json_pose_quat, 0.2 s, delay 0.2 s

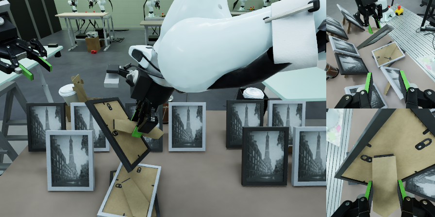R 331 117 251, 8 43 -90, 98 15 15, 48. L 424 387 372, -34 -77 -54, -88 47 -11, 53. Camera -68 47 565, 84 0 -54, 0 -100 0
{"right": {"position": [0.331, 0.117, 0.251], "rotation": [0.111, -0.624, -0.749, -0.195], "gripper": 0.048}, "left": {"position": [0.424, 0.387, 0.372], "rotation": [0.384, 0.428, -0.767, 0.285], "gripper": 0.053}}

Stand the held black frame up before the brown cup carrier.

{"right": {"position": [0.388, 0.140, 0.316], "rotation": [0.157, -0.365, -0.889, -0.227], "gripper": 0.008}, "left": {"position": [0.423, 0.342, 0.418], "rotation": [0.350, 0.313, -0.809, 0.353], "gripper": 0.052}}
